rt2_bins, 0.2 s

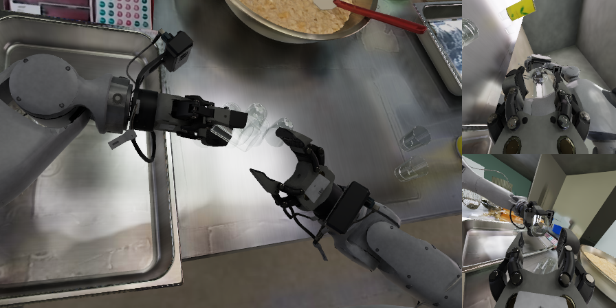R 352 -14 243, 48 80 35, 72 -59 37, 70. L 392 39 249, -13 -99 -2, -26 1 97, 52. Camera 151 196 704, 37 -29 -88, -11 -96 26

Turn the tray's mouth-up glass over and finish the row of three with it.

0 127 130 129 129 125 128 106 128 125 129 128 129 128 159
